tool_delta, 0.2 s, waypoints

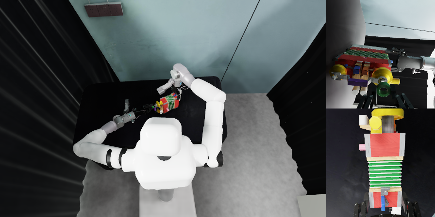R 94 1119 729, 0 100 0, -48 0 88, 60. L -86 1143 643, 89 0 46, -8 -99 14, 27. Camera 1278, 0 88 48, 100 0 0

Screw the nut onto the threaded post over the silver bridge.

R500500500500500500460 L498498504500500500473
